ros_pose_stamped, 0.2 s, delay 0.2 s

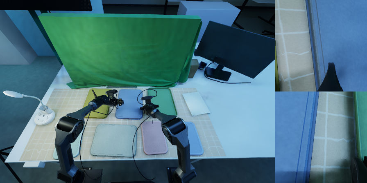R 477 -155 29, 60 -15 -79, 4 -97 22, 7. L 475 95 75, 43 -39 -81, -12 -92 38, 56. Camera -43 -36 870, 63 -2 -78, 0 -100 2
right_pose: {position: {x: 0.4766, y: -0.1551, z: 0.0293}, orientation: {x: 0.943, y: 0.056, z: 0.311, w: 0.100}}
right_gripper: {position: 0.0074}
left_pose: {position: {x: 0.4750, y: 0.0948, z: 0.0755}, orientation: {x: 0.952, y: -0.017, z: 0.228, w: 0.203}}
left_gripper: {position: 0.0562}

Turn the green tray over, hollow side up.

right_pose: {position: {x: 0.4800, y: -0.1613, z: 0.0244}, orientation: {x: 0.943, y: 0.048, z: 0.313, w: 0.097}}
right_gripper: {position: 0.0000}
left_pose: {position: {x: 0.4741, y: 0.0995, z: 0.0694}, orientation: {x: 0.955, y: -0.016, z: 0.224, w: 0.194}}
left_gripper: {position: 0.0553}
